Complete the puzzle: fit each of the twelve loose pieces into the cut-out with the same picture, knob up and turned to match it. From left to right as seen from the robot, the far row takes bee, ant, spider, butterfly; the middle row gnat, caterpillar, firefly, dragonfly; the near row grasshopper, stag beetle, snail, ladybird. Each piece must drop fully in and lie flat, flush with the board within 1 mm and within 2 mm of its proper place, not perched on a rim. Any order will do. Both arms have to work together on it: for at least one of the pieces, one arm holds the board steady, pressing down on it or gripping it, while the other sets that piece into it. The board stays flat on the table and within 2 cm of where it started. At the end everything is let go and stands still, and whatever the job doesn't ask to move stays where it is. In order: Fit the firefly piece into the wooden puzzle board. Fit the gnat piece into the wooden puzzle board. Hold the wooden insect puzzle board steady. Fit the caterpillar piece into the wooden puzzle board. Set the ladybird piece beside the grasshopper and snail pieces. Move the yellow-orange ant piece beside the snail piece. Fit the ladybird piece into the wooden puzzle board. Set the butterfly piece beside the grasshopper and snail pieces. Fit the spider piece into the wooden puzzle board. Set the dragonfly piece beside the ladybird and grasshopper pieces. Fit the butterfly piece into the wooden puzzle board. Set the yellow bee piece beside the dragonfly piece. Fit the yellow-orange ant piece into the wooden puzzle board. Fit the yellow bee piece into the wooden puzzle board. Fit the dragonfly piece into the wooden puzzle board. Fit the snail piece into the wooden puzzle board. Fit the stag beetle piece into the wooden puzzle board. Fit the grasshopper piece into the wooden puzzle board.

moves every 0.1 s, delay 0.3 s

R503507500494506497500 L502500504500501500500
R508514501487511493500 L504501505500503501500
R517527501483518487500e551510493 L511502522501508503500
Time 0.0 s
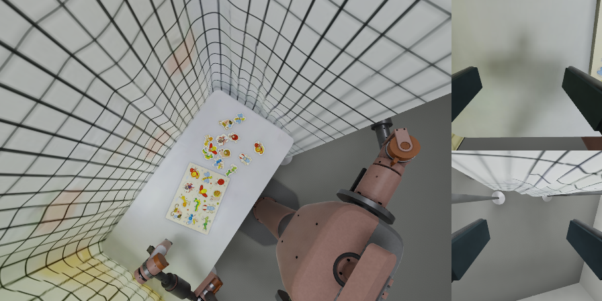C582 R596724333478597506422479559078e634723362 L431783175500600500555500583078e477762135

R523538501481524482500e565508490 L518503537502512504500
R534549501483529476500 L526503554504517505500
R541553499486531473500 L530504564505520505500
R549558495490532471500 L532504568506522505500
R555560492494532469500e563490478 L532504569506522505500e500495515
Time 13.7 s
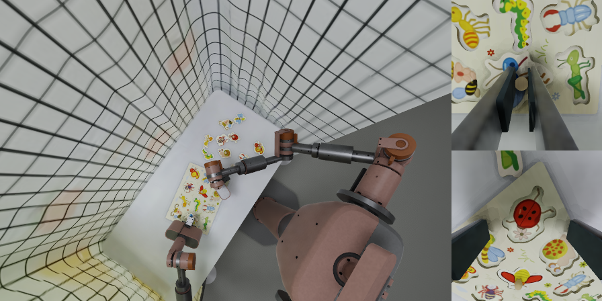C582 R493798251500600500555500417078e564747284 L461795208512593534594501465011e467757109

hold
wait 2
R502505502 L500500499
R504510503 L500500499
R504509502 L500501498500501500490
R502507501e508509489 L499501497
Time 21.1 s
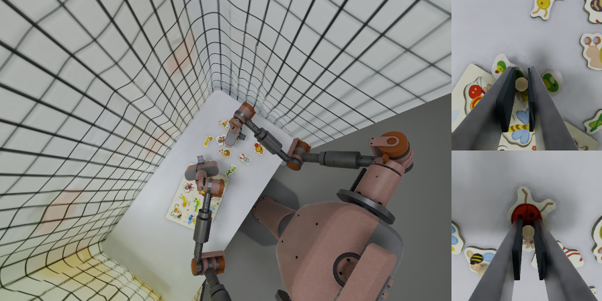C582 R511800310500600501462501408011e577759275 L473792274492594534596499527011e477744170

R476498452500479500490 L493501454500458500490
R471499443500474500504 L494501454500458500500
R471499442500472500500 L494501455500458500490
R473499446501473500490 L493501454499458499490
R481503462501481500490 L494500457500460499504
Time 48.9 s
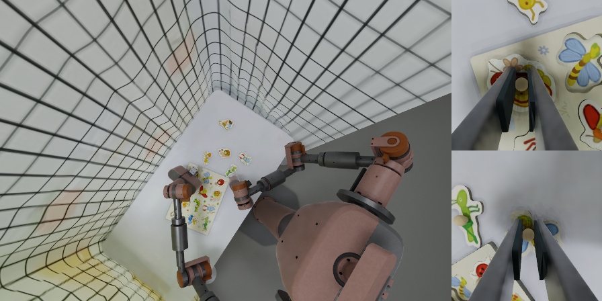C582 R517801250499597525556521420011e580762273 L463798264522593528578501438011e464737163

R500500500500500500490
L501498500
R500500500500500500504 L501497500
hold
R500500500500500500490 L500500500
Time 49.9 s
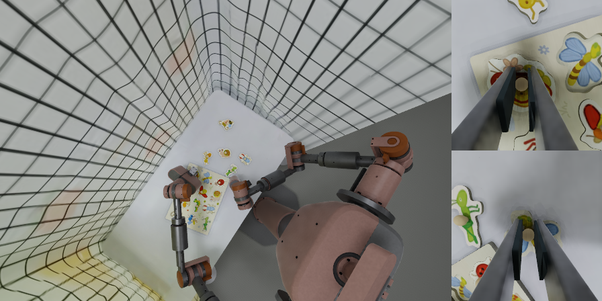C582 R517801250499597525556521420011e580762273 L463798264522593528578501438011e464737163

R500500500500500500504
hold
R500500500500500500490 L501500500
L501501500
R500500500500500500504
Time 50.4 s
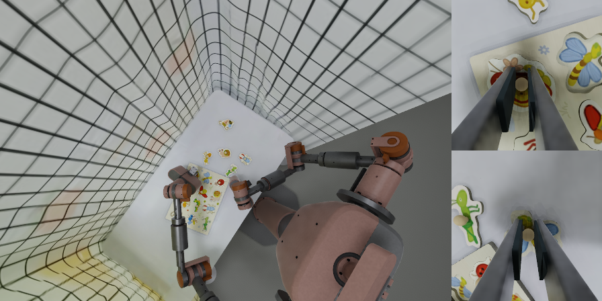C582 R517801250499597525556521420011e580762273 L463799264522593528578501438011e464737163

hold
R500500500500500500490
hold
R500500500500500500504
R500497500500499500514 L500501500500500500540
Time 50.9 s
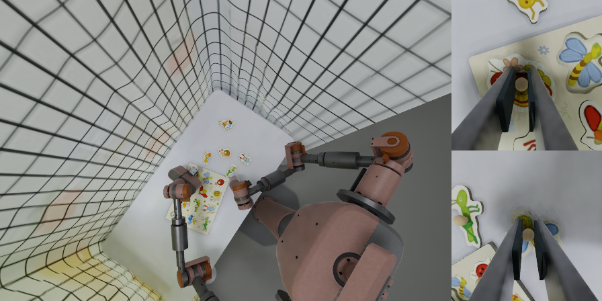C582 R517801250499597525556521420011e580762273 L463799264522593528578501438011e464737163

R500493500500499500513 L500501500500500500540
R500486502500499499500 L500497500500500500540
R499479504 L500493500500500500529
R495483520498511501500 L501486502500498500517
R492491536497523503500 L502481505500496500500
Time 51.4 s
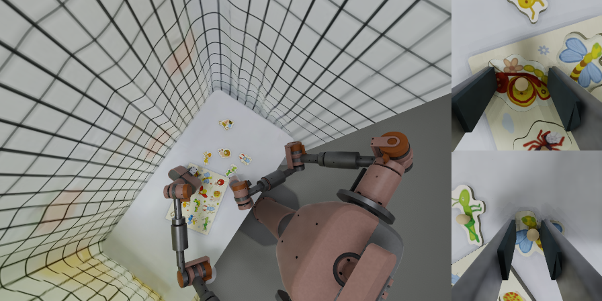C582 R518799250499597525557521421024e580762273 L463799264522593528578501438054e464737164

R490496556495532503500e508505495 L511486517500488500500
R488499569493537503500 L518492528500480500500
R488501575493536503500 L526496538500473501500
R487501577493534503500e490491501 L531499544500468501500
R486500577493531503500 L527502536500476501500
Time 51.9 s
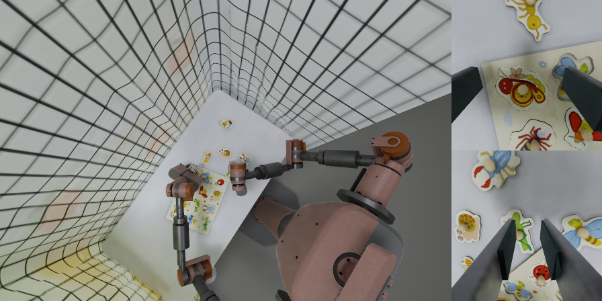C582 R514793268503598519527518405024e578760275 L465793269518594530587499451077e466736166

R486500576493528504500 L521503527500484500500
R487500573494524504500 L511507514500492500500
R487499568495522504500 L505511505
R491502550496516504500 L501509501
R493504532497510503500 L500505500
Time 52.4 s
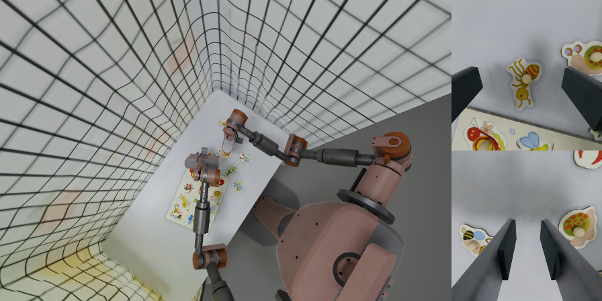C582 R507794308504600505471506405024e573755279 L477793286503594535600499492077e478736179

R497508516499505501500 L500502500
R499512504
R500509500
R500506500
R500503500
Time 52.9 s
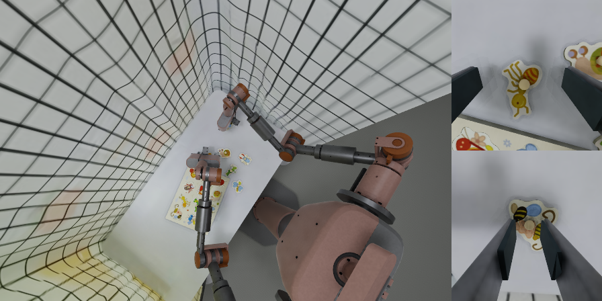C582 R503796328501600501451501413024e566748284 L478796287503594535600500493077e480737180

hold
hold
hold
hold
R500504500500500501506
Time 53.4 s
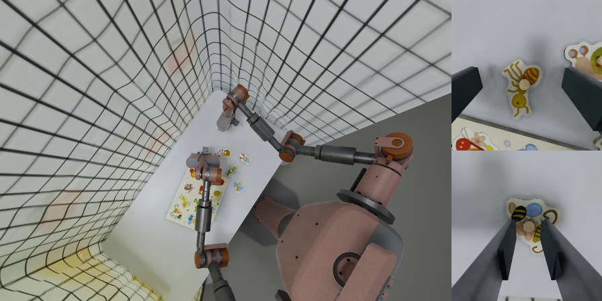C582 R503798328500600501451501413024e567748283 L478796287503594535600500493077e480737180

R499508500500500500506
R499508500
R499507499
R500504499
hold
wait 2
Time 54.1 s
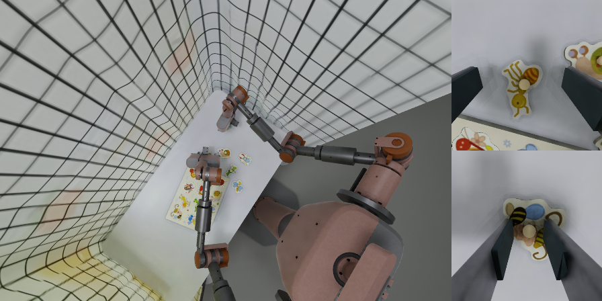C582 R503801328500600501451501413029e567749283 L478796287503594535600500493077e480737179

hold
R500501500500500500477 L501507499500499500460
R500501500500500501477 L502515497500499500460
R500500500500500501495 L502512497500500500460
L501506499500500500464
L500501500500500500480
hold
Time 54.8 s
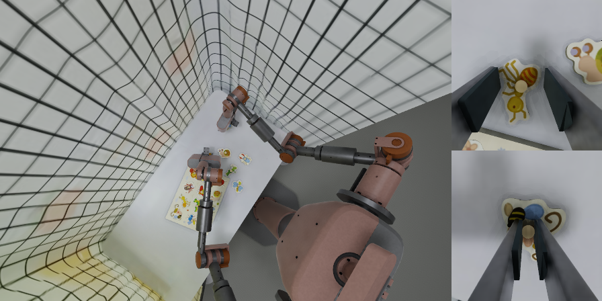C582 R503801328500600501451501413011e567749282 L479799286503594535600500493034e481739179

R500497500 L500497500
R500494500 L500493500
R500488497500499500490 L499484499500501500490
R500483495500498500490 L499477498500502500490
R500487478500493500490 L495482490500512500504
R501494461500489500490 L492489482500521500500
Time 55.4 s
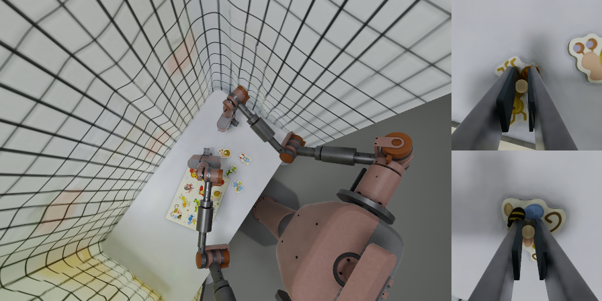C582 R503800328500600500451500413011e568750281 L479798285503594534600500492010e479739178

R503498440500483500490 L486495472500531499490
R505500427500479500490 L481500463500540500490
R506500422501475500490 L479499459500543499504
R505501421501473500490 L478499458499544499500
R505501420501471500490 L478499458499544500490
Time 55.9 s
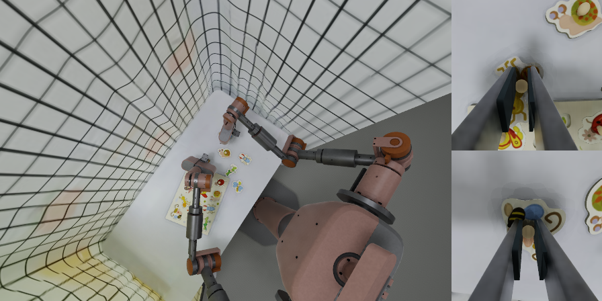C582 R503796309499600500468499405011e571753277 L475793276516594531588501453010e472735173

R505500420501469500490 L478499458499544500490
R506500420501465500490 L479499458499544500504
R506501420501462500490 L479499459499544500500
R505501427501459500490 L479499458499544500490e499490505
R505501433501457500490 L479499458499544500490e500497503
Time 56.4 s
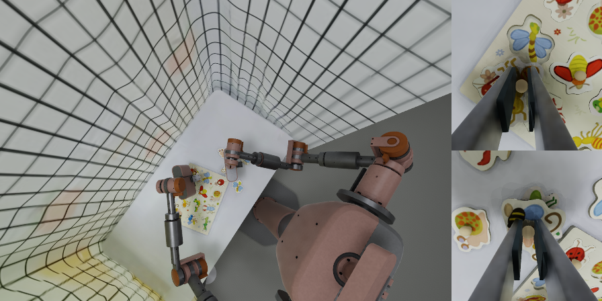C582 R506796267500600500520500402011e577759273 L465793254534594509519502402010e461726169

R503504453501467500490 L481500460499542500504
R502507472501475500490 L482500464499540501500
R501511486501488500490 L485502472499530501490
R501514498501499500490 L490503481499519500490e502512494
R501511500 L495507490500509500504e506515498
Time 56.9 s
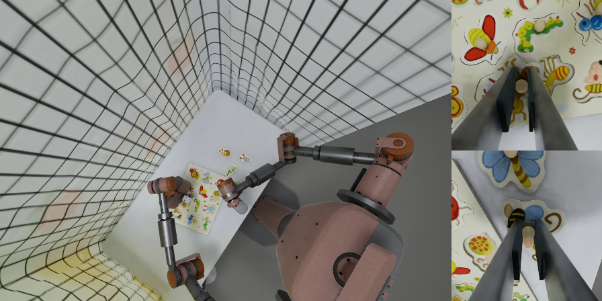C582 R509796232500600499577499436011e568752281 L455793233529594481439502421010e459722169

R501506500 L499510497
R500503500 L501508500500501500490
L500505500
L500502500500500500504
hold
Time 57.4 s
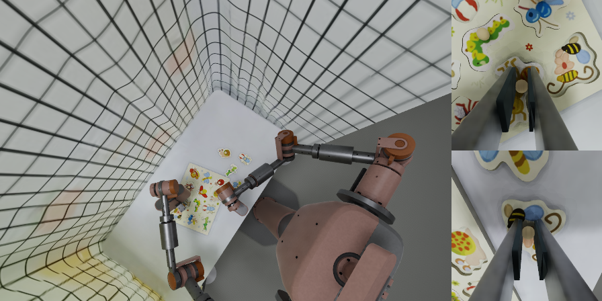C582 R508801230500600500581500441011e566749284 L450795225521594473421501439010e458725167

L500500500500500500490
hold
L501503499500499500504
L502506498500498500500
L502507498500498500490
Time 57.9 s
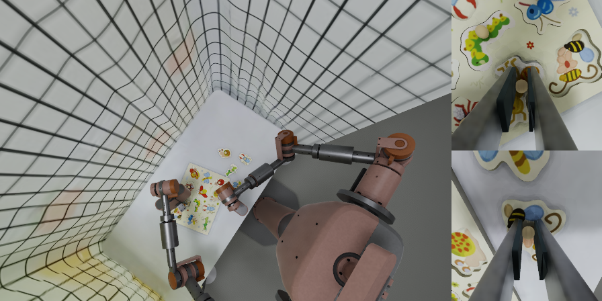C582 R508801230500600500580500441011e566750284 L450796226521594474421501439010e459725167

L500506499
L500503500500500500504
Le504503503
L500501500500500500490
hold
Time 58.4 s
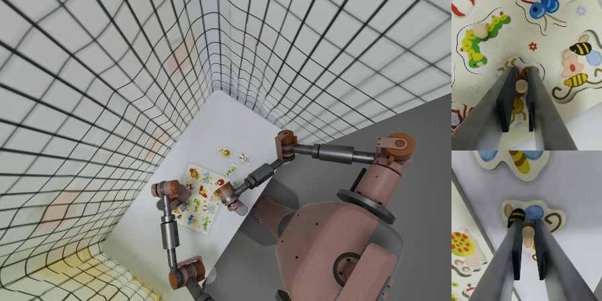C582 R508801230500600500581500441011e566750284 L451798225522594474422501438010e459727166

L500501500500500500504
hold
L499499499500500500490
L499498499
L499499500500499500504
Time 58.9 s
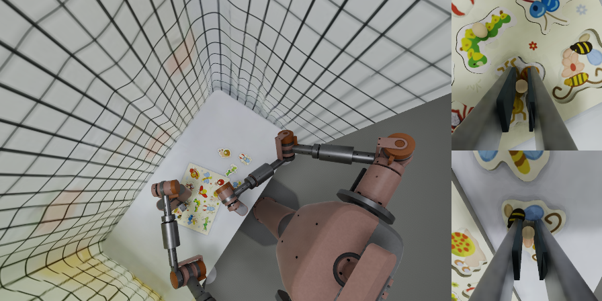C582 R508801230500600500581500441011e566750284 L451798225522594474422501438010e460728167

L499501500
L500502499500500500490
L500503500
L499502500500500500504
hold
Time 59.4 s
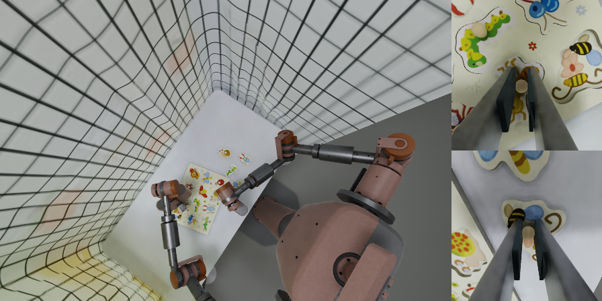C582 R508801230500600500581500441011e566750284 L451798225522594474422501438010e460728166

L500501500500499500490
hold
L499498500500499500504
L499496499
L499497499500499500490
